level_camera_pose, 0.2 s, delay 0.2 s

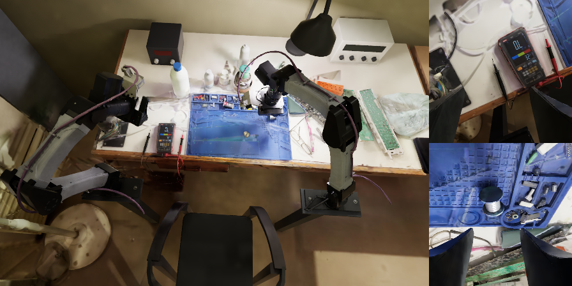R 259 899 578, -5 99 12, -7 -12 99, 55. L -271 772 479, 32 74 59, 88 0 -48, 75. Camera 984, 1 91 42, 100 -1 0
R565725395495599512493488599055 L432693370532574559588500452075

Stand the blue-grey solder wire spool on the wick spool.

R565727392499599512487488598054
